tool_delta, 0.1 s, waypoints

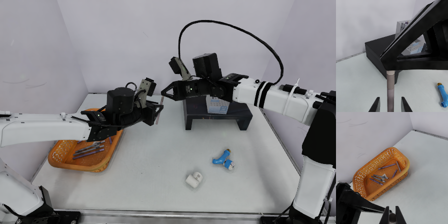R -9 368 529, -85 40 34, 51 43 75, 7. L -31 411 501, 64 26 72, 76 -8 -64, 26. Camera 668, 1 66 75, 100 -1 0

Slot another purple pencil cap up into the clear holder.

R518535423489502487493 L478432475516476481496
